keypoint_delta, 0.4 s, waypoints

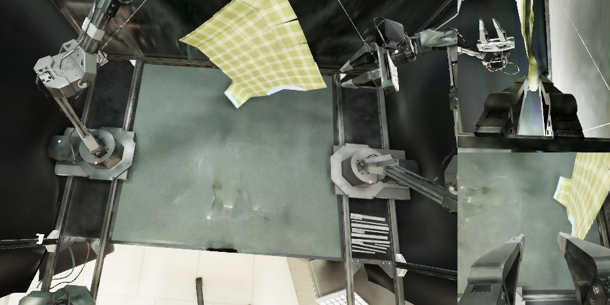R 304 576 373, -73 68 5, 7 0 100, 35. L 35 417 525, 97 23 1, 1 -8 100, 11. Camera 968, 1 96 28, 100 -1 0

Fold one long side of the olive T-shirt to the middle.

R500500500500500496500500505 L499495497501497487501496509
